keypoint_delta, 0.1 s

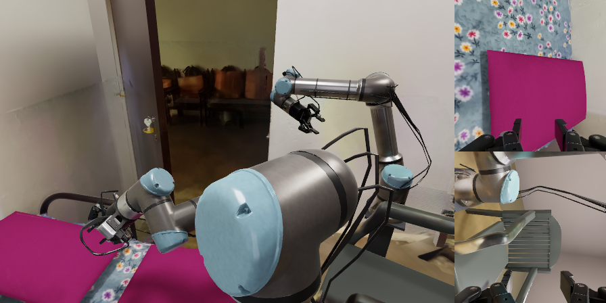R 423 373 1155, 53 29 -80, 20 -96 -22, 61. L -382 533 620, -71 68 19, -66 -73 16, 44. Camera 770, 0 40 92, 100 0 0

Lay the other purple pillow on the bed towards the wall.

done
